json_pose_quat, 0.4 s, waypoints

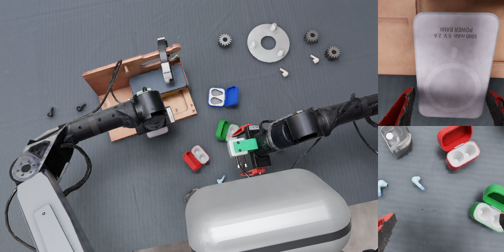R 286 -82 104, 1 50 -86, 100 -2 0, 98. L 427 128 49, 9 2 -100, 12 -99 -1, 64. Camera 165 84 1024, 24 -5 -97, -21 -98 0
{"right": {"position": [0.286, -0.082, 0.104], "rotation": [0.182, -0.689, -0.676, -0.187], "gripper": 0.098}, "left": {"position": [0.427, 0.128, 0.049], "rotation": [0.007, -0.997, -0.059, -0.047], "gripper": 0.064}}

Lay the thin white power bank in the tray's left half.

{"right": {"gripper": 0.099}, "left": {"position": [0.446, 0.128, 0.045], "rotation": [0.006, -0.997, -0.058, -0.047], "gripper": 0.023}}
